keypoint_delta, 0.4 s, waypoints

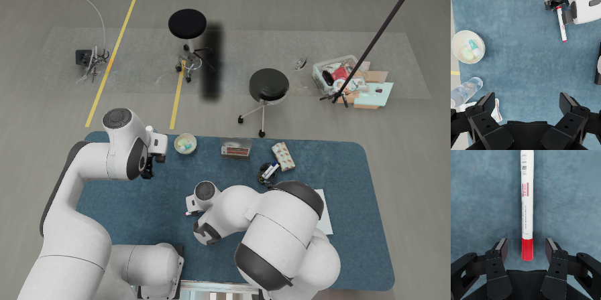R -69 1110 189, 0 100 0, -25 0 97, 50. L -269 816 300, -2 100 1, -2 1 -100, 85. Camera 1138, 0 92 40, 100 0 0

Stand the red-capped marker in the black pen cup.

R499507500501501497499500505
